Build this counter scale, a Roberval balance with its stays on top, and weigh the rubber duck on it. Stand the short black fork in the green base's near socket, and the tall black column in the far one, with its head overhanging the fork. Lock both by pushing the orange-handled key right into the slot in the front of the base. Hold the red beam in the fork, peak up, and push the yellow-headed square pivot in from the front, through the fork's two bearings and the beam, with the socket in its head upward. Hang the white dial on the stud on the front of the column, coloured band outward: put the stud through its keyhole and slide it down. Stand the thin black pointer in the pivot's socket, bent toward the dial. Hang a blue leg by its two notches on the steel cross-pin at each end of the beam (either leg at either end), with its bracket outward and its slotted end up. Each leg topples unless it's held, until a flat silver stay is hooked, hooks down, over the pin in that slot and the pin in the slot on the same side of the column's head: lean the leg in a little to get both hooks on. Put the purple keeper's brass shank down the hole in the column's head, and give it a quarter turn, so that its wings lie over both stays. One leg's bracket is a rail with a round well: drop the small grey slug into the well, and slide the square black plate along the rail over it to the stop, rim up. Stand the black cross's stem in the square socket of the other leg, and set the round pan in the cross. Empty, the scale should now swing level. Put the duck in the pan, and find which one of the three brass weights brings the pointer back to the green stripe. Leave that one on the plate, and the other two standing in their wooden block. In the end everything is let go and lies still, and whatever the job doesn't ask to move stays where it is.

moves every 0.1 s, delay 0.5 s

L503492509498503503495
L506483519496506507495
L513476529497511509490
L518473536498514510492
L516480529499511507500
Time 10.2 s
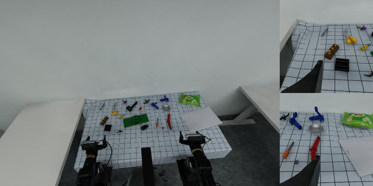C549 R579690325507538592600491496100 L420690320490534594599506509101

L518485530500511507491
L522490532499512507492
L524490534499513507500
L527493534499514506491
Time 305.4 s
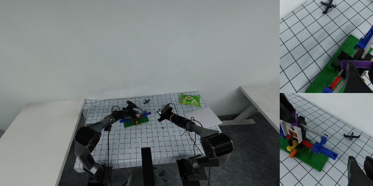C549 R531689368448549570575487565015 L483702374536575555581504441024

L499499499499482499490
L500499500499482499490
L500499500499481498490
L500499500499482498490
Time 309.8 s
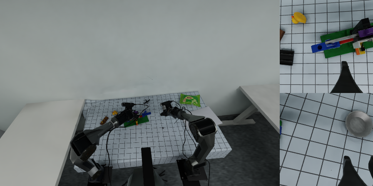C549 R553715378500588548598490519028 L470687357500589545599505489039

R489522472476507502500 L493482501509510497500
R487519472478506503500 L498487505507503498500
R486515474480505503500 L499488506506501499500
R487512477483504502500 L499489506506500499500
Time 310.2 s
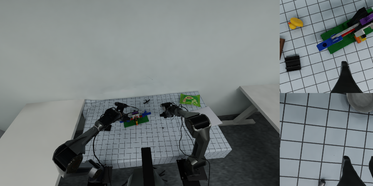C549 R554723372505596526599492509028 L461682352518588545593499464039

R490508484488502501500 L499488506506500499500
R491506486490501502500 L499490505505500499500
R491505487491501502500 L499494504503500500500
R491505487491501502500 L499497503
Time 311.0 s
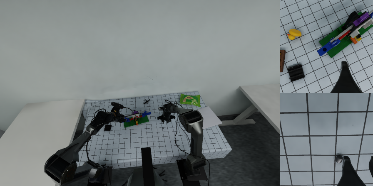C549 R549730362503600495600497500028 L461679352522584549591500459039

R493503491494500501500
R495503493496499500500
R496502494
R496502495
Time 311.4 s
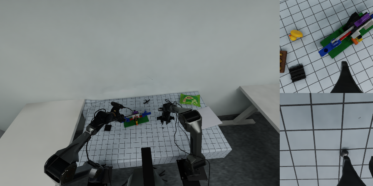C549 R548731360502599489600498498028 L460679352522584549591500459039

R497502495
R497502496
R498501497
R499501498
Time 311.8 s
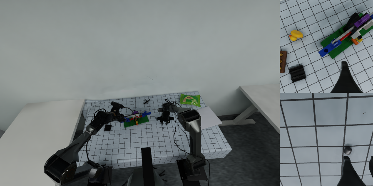C549 R547731359501599486600498498028 L461678352522584550591500459039

hold
hold
hold
R501500500500504500500
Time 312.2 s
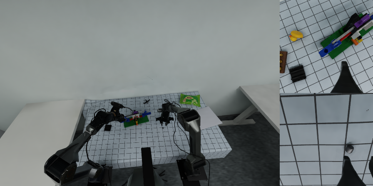C549 R546731358502599484600498499028 L461678352522584550591500459039

R501500500500508500500
R501500500500512500500
R502501500500514500500
R503501501500516500500
R504501501501518500500
R504501501501514500500
R504501501501509500500
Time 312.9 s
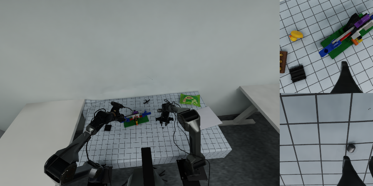C549 R546731358501599483600498495028 L461678352522584550591500459039

R503500503502505500500
R503499503502503500500
R503499503502503500500
R503499503502503500500
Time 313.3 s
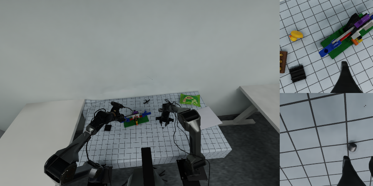C549 R546732357499598482598497480028 L461678352522584550591500459039

R503499503
R502499502
hold
hold
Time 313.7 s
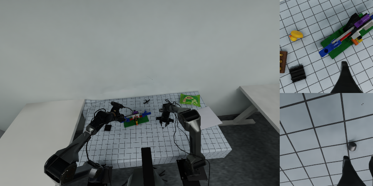C549 R546732357498598482597497478028 L461678352522584550591500459039

hold
hold
R500508499500501500500
R500515499500503500500
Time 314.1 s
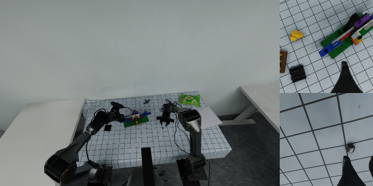C549 R547732357498599484597498476028 L461678352522584550591500459039

R500518498500504500500
R499519497499503500500
R499517497
R499515497499501500500
R499513497
R499513496
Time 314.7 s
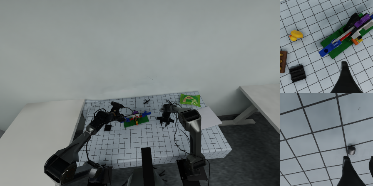C549 R547735357497599485596498473028 L461678352522584550591500459039

R499513496
R499513496499501500500
R498510497
R498507497499500500495
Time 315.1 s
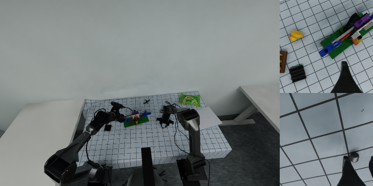C549 R547738357497599485596499472028 L461678352522584550591500459039

R498505497499500500495
R499504497
R499504497
R499504497
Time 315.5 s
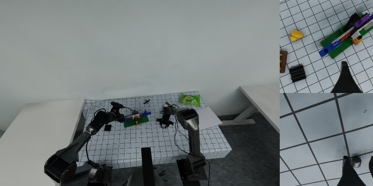C549 R547741357497599485596499471028 L461678352522584550591500459039

R499503497
R499502498499499500494
R499501499499499500494
hold
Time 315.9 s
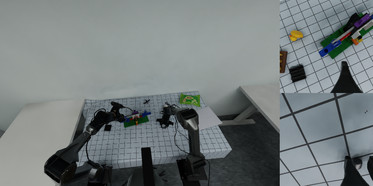C549 R547741357497599486595499470024 L461678352522584550591500459039

hold
hold
hold
R499500502501500500493
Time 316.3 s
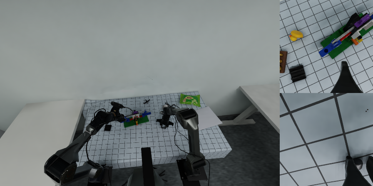C549 R547742356497599485595498470019 L461678352522584550591500459039

R499500501501500500493
hold
hold
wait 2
R500499500500500500487
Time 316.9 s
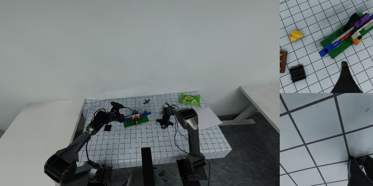C549 R547742356497599484595498470013 L461678352522584550591500459039

R500499500500500500487
R500500500500500500488
R500500500500500500488
R500499500500500500488
hold
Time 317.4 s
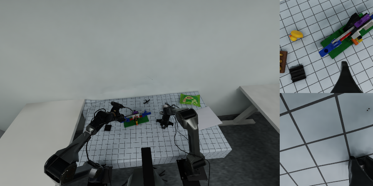C549 R547742356497599484595498470012 L461678352522584550591500459039

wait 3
R498491499500499500490
R495482497501498500490
R486480492502495501490
R480483484502492502490
R473491475503488502490
R468496472504486503490
R473498479504488503490
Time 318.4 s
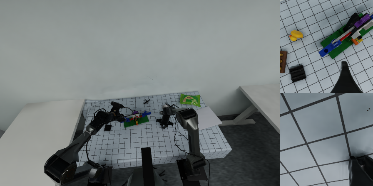C549 R545739357496599487596500472012 L461678352522584550591500459039

R472499481506487504490
R470499479507486504490
R474499481507487504490
R471500481508486505490
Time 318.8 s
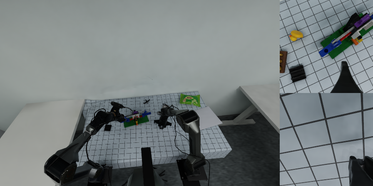C549 R537736349496599489599503484012 L461678352522584550591500459039

R469500481510485506490
R476500486508489505490
R474500487510488505490
R470500488512487506490
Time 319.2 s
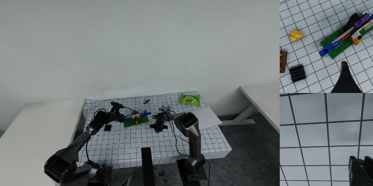C549 R528736343493600494600507498012 L461678352522584550591500459039

R465500489515485508490
R463499492516485509490
R463497497517487509490
R463496501518488509490
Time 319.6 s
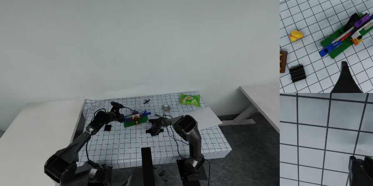C549 R520736337487599502598512512012 L461678352522584550591500459039

R463495507519489508490
R464496510520490508490
R465496514521492507490
R464494518522493507490
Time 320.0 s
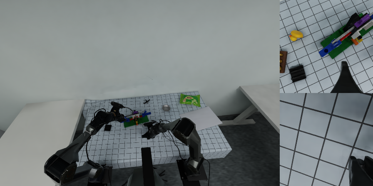C549 R508736333476596515593518531012 L461678352522584550591500459039

R463491523523495508490
R462488527523496508490
R462486529523497508490
R463485530523498508490
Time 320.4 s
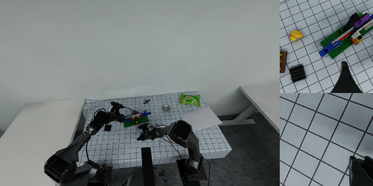C549 R494734335463587532586519547012 L461678352522584550591500459039

R474489523517499505490
R475488524517501505490
R473487526519501506490
R479489521515501505490
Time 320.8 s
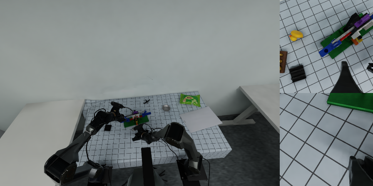C549 R483732341454575547582516555012 L461678352522584550591500459039

R478487524517502505490
R475486527518503506490
R481488522515503504490
R482487523515504505490
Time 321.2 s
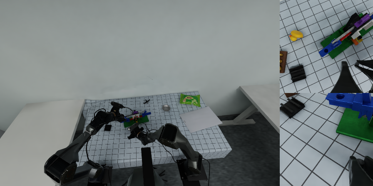C549 R474729348449562560581511558012 L461678352522584550591500459039

R481487523516504505490
R484488520514503505490
R486489518513504504490
R488490517511504504490
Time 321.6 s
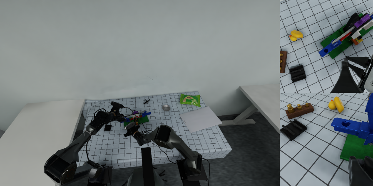C549 R466726355447547570582507557012 L461678352522584550591500459039

R489490516511504504490
R492492512508502503490
R494494511508502502490
R494496510507503502490
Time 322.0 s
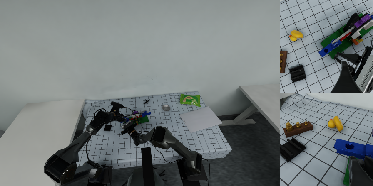C549 R460723361447534577583504555012 L461678352522584550591500459039

R495497510507503502490
R497500508506502502490
R498502505505501501490
R498504504504501501490
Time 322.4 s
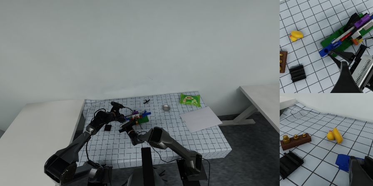C549 R456722365448525582585503553012 L461678352522584550591500459039

R498503503503501501490
R498500503
R499497502
R499496502
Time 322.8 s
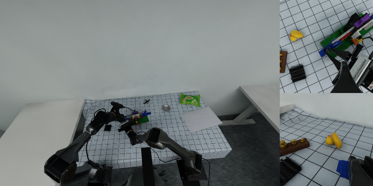C549 R456723367450521584586502551012 L461678352522584550591500459039

R499496502
R499496502
R500497502
hold
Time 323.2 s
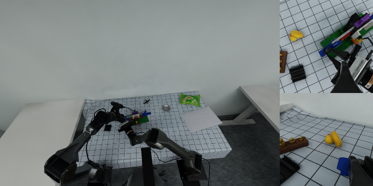C549 R455725367450520584586501551012 L461678352522584550591500459039

hold
hold
R500501499
R500503498502500501490
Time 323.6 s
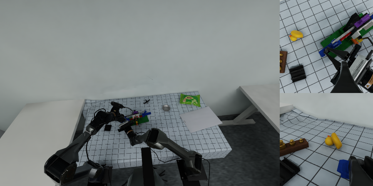C549 R455724367450519585586502551012 L461678352522584550591500459039

R500504499
R500504499
R499503499
R498503499
R499503499
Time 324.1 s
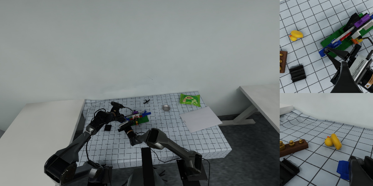C549 R455724368450517585586501550012 L461678352522584550591500459039

R499503498
R499503498
R499503498
R499503498
